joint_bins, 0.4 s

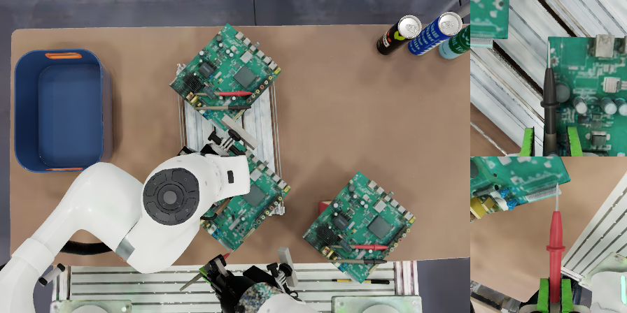R joints -1 -35 60 -146 73 139 76, 243 54 154, 9 52 -85, -91 -30 -29, 11. L joints -21 6 -18 -123 2 136 0, 457 46 103, 10 -8 -99, -64 -77 0, 24. Camera 455 0 846, 4 -1 -100, -1 -100 1

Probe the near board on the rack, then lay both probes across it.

128 128 128 128 128 128 128 1 127 136 128 142 131 110 126 0
